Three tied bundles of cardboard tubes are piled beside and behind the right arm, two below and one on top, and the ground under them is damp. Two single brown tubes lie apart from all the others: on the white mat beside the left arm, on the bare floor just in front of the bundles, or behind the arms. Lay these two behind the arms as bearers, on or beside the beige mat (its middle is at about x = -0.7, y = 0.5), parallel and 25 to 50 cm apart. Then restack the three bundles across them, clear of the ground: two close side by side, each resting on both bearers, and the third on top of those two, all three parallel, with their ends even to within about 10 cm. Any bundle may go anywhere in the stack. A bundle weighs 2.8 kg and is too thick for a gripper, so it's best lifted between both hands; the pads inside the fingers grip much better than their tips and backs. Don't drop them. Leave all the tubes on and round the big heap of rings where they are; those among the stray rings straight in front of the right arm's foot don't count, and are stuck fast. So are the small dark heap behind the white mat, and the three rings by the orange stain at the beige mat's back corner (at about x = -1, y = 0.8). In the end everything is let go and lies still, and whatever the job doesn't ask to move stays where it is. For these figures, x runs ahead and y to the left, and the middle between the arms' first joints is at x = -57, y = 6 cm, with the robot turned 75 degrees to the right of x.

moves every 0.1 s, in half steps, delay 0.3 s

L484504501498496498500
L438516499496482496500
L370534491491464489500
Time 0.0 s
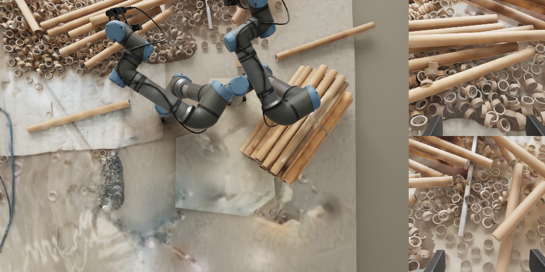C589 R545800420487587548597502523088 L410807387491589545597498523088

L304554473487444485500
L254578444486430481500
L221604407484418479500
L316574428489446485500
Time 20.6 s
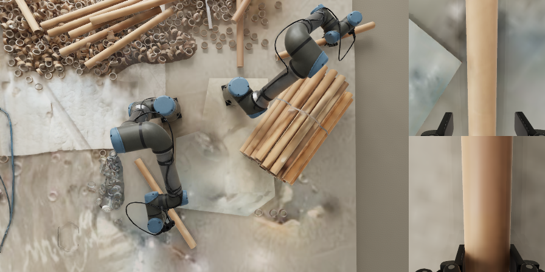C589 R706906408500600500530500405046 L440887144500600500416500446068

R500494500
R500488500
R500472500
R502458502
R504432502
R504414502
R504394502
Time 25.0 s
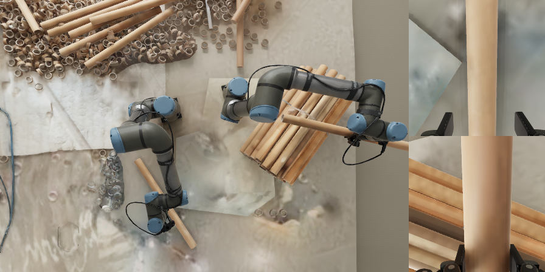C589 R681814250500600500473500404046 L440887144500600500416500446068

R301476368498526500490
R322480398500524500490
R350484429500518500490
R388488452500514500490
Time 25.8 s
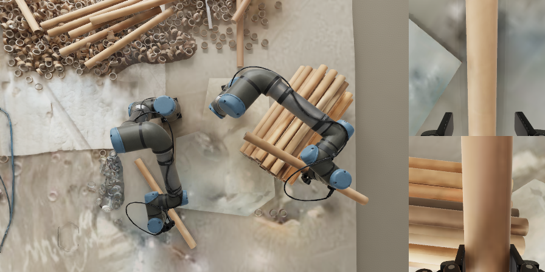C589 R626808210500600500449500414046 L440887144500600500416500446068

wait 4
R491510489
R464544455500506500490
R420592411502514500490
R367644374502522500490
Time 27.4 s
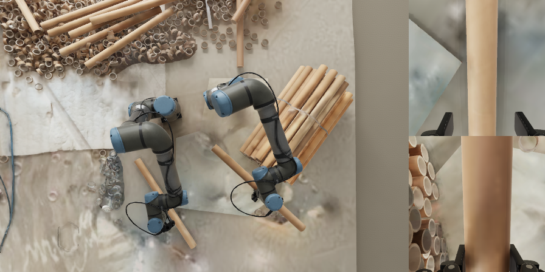C589 R572854179500600500430500429046 L440887144500600500416500446068

R334614534500518500490
R343608548500518500490
R317624568500520500490
R391574549502510500490
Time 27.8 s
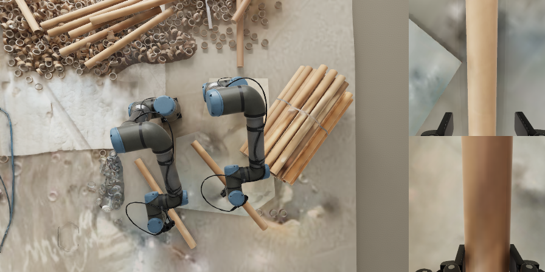C589 R538877179500600500422500438046 L440887144500600500416500446068

R454534524
R489510507
R500504502
hold
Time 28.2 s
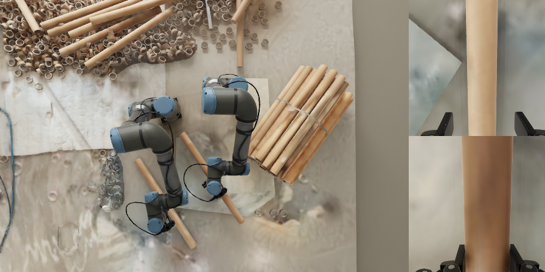C589 R513894188500600500416500446046 L440887144500600500416500446068

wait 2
R500510500
R500518500
R500522500
R500520502
R500518502
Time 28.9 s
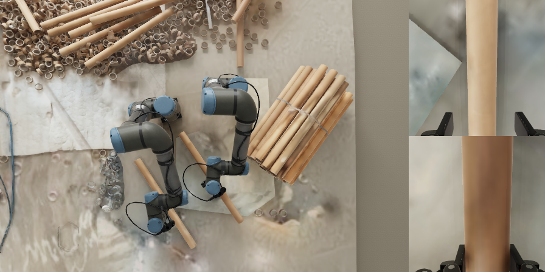C589 R512896189500600500416500446046 L440887144500600500416500446068

R500516502
R500512500
R500512500
R500512500
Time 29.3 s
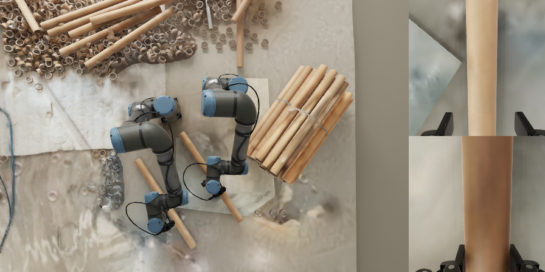C589 R512899189500600500416500446046 L440887144500600500416500446068

R500512500
R500510500
R500510502
R500510502
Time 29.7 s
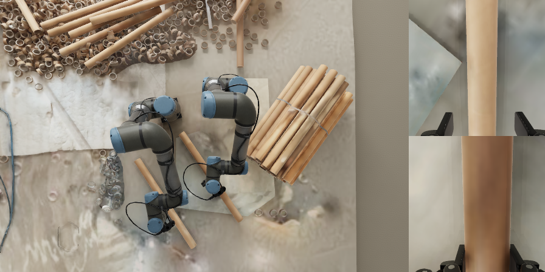C589 R512901189500600500416500446046 L440887144500600500416500446068

R500508502
R500508500
R500508500
R500508500
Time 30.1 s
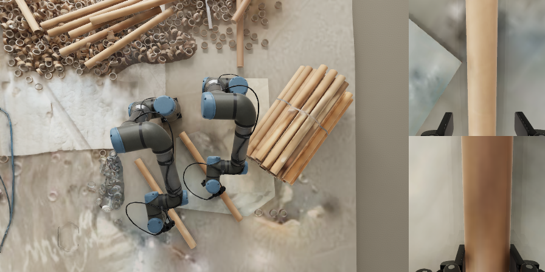C589 R512902189500600500416500446046 L440887144500600500416500446068

R500506502
R500506502
R500508500
R500508500
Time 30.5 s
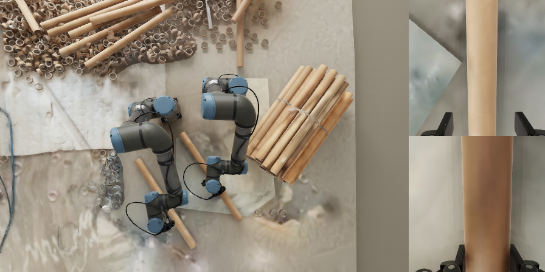C589 R512903189500600500416500446046 L440887144500600500416500446068

R500508500
R500506502
R500506502
R500504502
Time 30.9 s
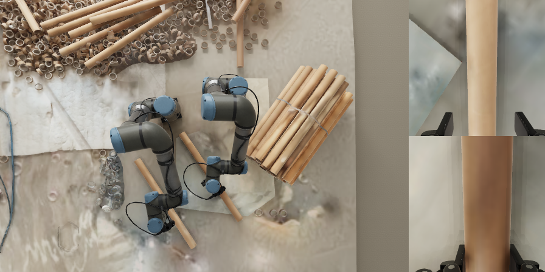C589 R512904189500600500416500446046 L440887144500600500416500446068

R500500500
hold
R500498502
hold
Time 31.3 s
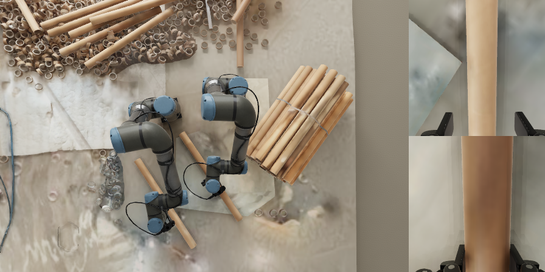C589 R512905189500600500416500446046 L440887144500600500416500446068

R500498502500500500522
R500498500500500500522
R500498500500500500522
R500498500500500500517
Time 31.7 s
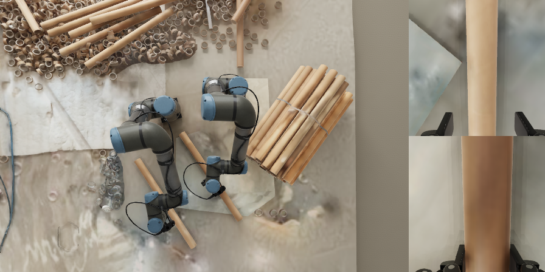C589 R512905189500600500416500446046 L440887144500600500416500446068

hold
hold
hold
hold
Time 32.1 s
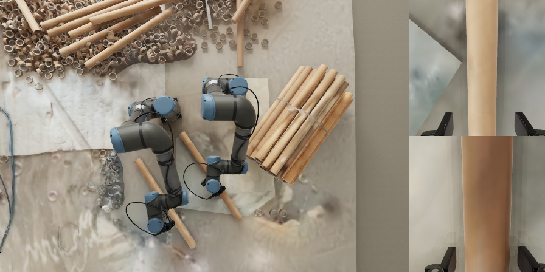C589 R512905189500600501416500446068 L440887144500600500416500446068

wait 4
R500490500
R500480500
R500460500
R500448500
R500424500
R500408500
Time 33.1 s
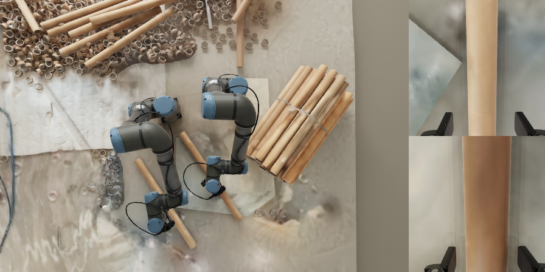C589 R512902189500600501416500446068 L440887144500600500416500446068

R500434498
R500472498
hold
hold
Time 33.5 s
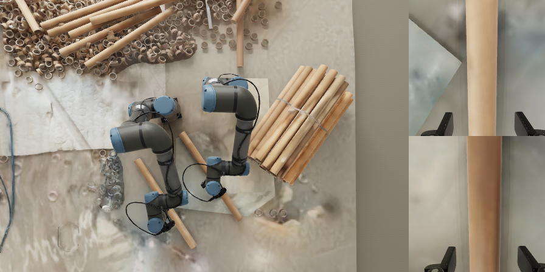C589 R512888189500600500416500446068 L440887144500600500416500446068

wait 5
R508496497
R536480483502494502500
R575456464501486506500
R619426450501478510500
R657402446501474512500
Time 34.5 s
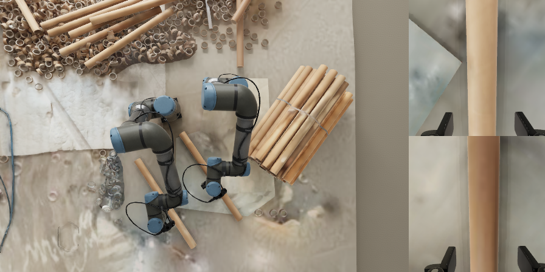C589 R513886188500600501416500445068 L440887144500600500416500446068

R693380453501470514500
R722362467499464514500
R742344491497460516500
R753332518494458518500
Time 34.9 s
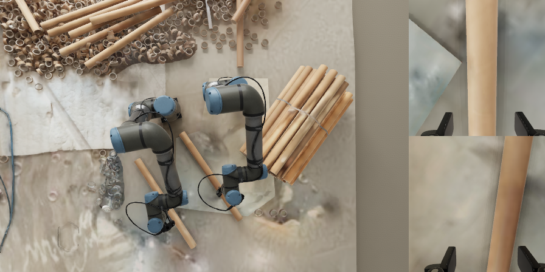C589 R536873180493600502425496434068 L440887144500600500416500446068

R755324550492458517500
R744322582490456517500
R723322608489456515500
R696330626489458515500
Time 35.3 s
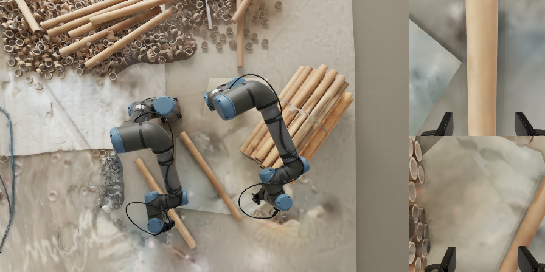C589 R581845179483598497445488418068 L440887144500600500416500446068

R665340635487462511500
R631356634487464509500
R599374625487468507500
R571396607490474505500
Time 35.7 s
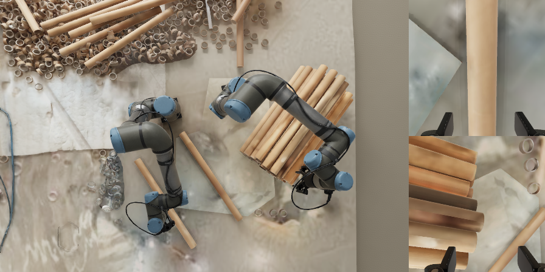C589 R621813199476596484471477407068 L440887144500600500416500446068

R547422580492480503500
R526452550496488502500
R508480521
R499494506
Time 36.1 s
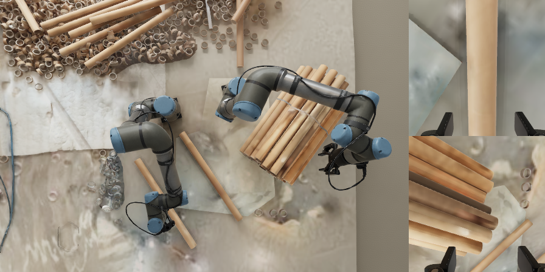C589 R639791220476593473490470405068 L440887144500600500416500446068

hold
hold
hold
R505502507498498500500
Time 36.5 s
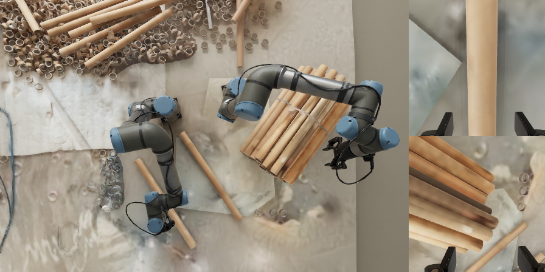C589 R642787225476593470494468405068 L440887144500600500416500446068

R524510522496494500500
R554524547494486501500
R582536575492478501500
R603548605488472501500
R615556635484466501500
R618566661482462500500
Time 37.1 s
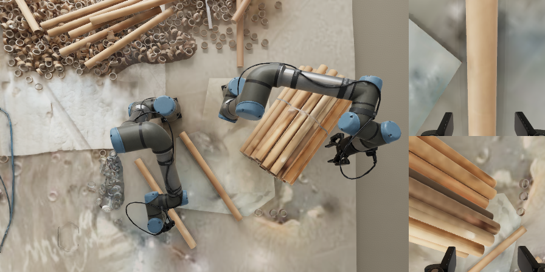C589 R648790230478592467499466406068 L440887144500600500416500446068

R612572683482456498500
R601576702482454496500
R582578714481452492500
R563580722481452490500
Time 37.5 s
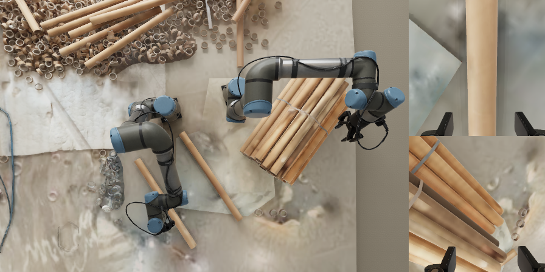C589 R669801256486588454520457412068 L440887144500600500416500446068

R541578720483452488500
R521576713485454489500
R501570697487456487500
R489564676489460487500
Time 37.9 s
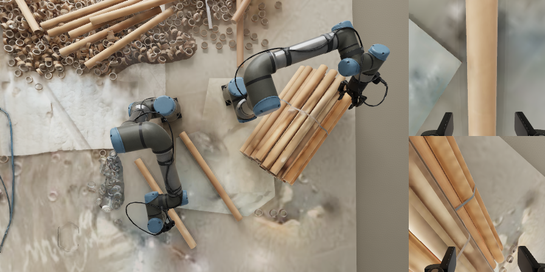C589 R683816295506581442542446428068 L440887144500600500416500446068

R479554651491464487500
R477544622493470489500
R478532588495478490500
R485520553499486494500
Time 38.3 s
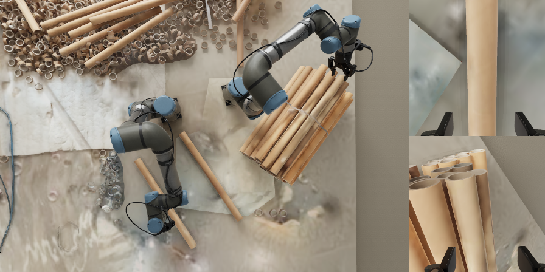C589 R684829330528575441555437446068 L440887144500600500416500446068

R492508521500494498500
R497502506
hold
hold
